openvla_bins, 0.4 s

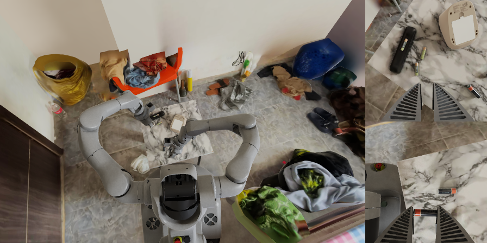R -84 217 1424, -34 46 82, -1 -87 49, 47. L -229 26 1463, 12 37 92, 75 57 -32, 24. Camera 1408, -1 -48 -87

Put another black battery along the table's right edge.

159 112 133 129 126 126 6 128 128 128 128 128 128 56
